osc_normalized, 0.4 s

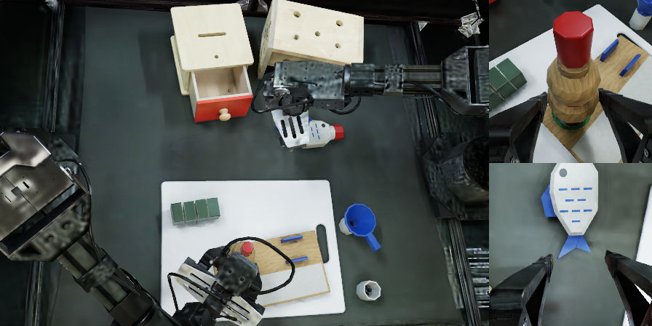R 94 -52 64, 1 -33 -94, -99 -11 3, 56. L -170 73 89, 65 -52 -55, -60 -80 5, 52. Camera -252 200 863, 32 -18 -93, -6 -98 17

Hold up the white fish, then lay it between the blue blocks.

[0.000, 0.000, 0.000, 0.000, 0.000, 0.000, -0.75, 0.001, -0.002, -0.011, -0.006, 0.002, -0.002, -0.27]
